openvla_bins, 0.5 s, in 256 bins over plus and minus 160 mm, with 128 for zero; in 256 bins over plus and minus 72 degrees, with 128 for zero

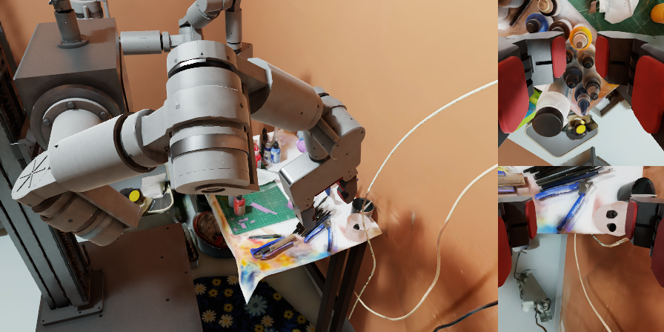R 206 111 1017, 23 47 85, 84 -54 7, 106. L -43 -121 1336, 0 78 62, -46 55 -70, 42. Camera 884, 0 -79 -62

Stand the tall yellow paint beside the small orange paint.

128 128 128 128 128 128 254 129 143 141 128 114 117 101
